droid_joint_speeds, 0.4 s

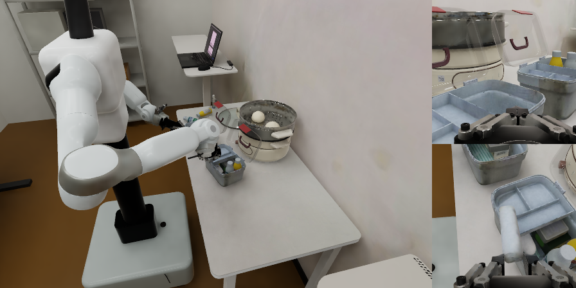R joints -27 18 -24 111 25 -27 -49, 402 -161 158, 14 54 -83, 99 -13 9, 25. L joints 86 -37 1 -102 -27 -25 -3, 355 147 98, 79 -58 -19, -59 -81 -1, 0. Camera 268 -931 822, 16 79 -59, 98 -20 0

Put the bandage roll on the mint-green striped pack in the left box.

[0.64, 0.86, -0.41, -0.24, -0.61, -0.51, -0.60, 0.88, 0.00, 0.00, 0.00, 0.00, 0.00, 0.00, 0.00, 1.00]
